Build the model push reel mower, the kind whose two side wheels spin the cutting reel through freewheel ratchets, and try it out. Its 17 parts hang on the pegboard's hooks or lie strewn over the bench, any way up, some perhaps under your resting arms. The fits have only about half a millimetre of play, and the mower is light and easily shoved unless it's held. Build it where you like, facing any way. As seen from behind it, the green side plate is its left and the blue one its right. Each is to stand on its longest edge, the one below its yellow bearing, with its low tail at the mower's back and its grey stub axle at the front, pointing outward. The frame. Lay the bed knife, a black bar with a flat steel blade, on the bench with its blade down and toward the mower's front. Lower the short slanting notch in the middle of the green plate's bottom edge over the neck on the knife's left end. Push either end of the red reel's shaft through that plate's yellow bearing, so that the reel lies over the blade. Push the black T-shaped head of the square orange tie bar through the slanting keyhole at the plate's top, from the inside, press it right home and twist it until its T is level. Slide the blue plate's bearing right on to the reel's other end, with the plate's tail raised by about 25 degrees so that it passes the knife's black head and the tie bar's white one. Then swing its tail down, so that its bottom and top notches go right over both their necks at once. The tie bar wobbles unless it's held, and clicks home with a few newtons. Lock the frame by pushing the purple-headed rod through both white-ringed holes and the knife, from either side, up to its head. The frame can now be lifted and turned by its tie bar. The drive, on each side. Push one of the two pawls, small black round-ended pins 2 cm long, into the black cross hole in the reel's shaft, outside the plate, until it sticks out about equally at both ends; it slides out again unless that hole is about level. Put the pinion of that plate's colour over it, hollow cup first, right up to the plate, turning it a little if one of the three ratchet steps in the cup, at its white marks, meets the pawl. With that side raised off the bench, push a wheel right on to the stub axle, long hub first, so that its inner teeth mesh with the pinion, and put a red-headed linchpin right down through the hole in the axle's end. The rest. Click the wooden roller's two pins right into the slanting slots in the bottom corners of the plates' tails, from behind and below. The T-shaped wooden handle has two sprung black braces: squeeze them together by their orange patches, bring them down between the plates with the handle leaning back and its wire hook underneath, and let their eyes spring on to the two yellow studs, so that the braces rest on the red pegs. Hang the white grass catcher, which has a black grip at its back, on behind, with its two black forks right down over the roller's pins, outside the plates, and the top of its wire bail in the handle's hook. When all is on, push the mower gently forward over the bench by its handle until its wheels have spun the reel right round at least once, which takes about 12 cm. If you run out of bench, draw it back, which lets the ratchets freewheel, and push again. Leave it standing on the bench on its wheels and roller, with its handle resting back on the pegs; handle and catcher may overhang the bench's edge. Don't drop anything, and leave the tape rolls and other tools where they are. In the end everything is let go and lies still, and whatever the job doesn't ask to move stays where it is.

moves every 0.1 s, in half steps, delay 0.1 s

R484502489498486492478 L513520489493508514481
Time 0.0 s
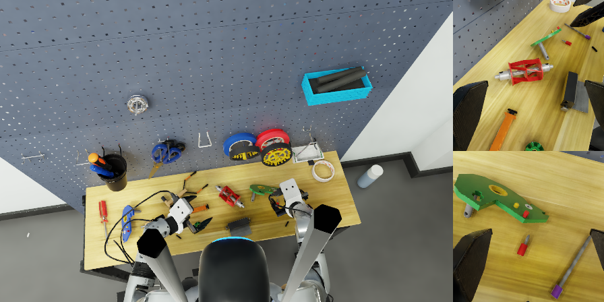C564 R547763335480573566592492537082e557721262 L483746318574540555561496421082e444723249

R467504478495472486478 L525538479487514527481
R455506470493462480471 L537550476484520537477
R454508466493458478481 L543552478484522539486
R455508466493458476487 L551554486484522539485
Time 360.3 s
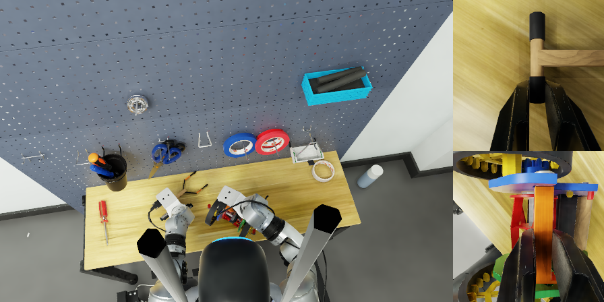C564 R506759318469594515550502587013e545715282 L450781326463585536575505566011e463724268

hold
L496482496500502500490
L490466490500504500490
L475468471500514500490
L460482454500522498490
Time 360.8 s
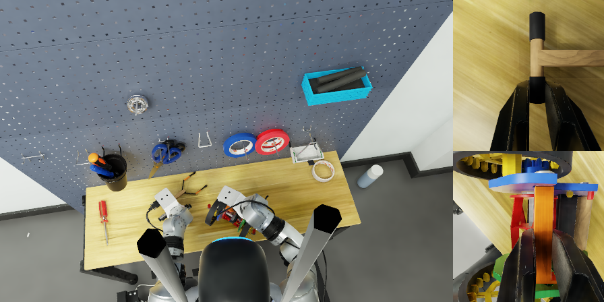C564 R506759318469594515550502587013e545715282 L448778324464585537577505564011e461725264

L473490469502518498490
R482502499 L481492469502520496490
R462506498502502500490 L470496459502522496490
R468506499 L470498465502516498490
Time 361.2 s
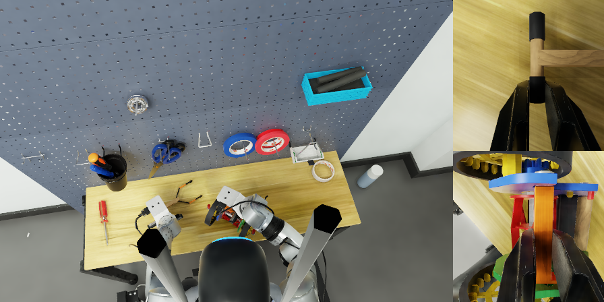C564 R503759317468594516550503587013e543715282 L440777315467585540584507554011e454726255

R468506501 L473494469502518496490
R468506505 L468496458502522494490
R472504505 L466496462500516498490
R482510503500502502490 L475498467502516496490
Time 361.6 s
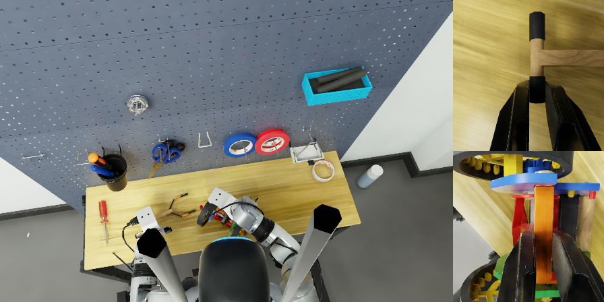C564 R498760317469594516551502586013e538716282 L435777309473586544590506544011e447724248

R488514503 L471498467502516496490
R490516504 L462500458502514500490
R488514501 L467498472504512500490
R494514502 L471502479504510500490
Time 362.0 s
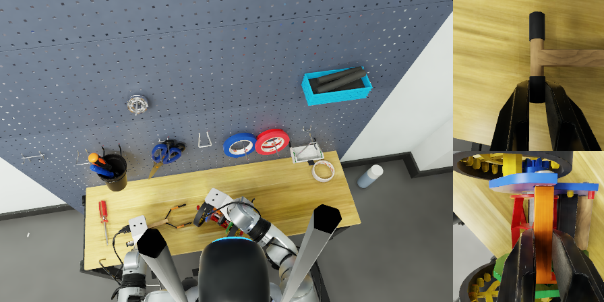C564 R496763317468593516551503586013e536717281 L432777302480586546594503534011e442721241

R498512502 L469504481502508502490
R496510498 L471506479
R494506498 L473506481500502502490
R494506498 L479508487
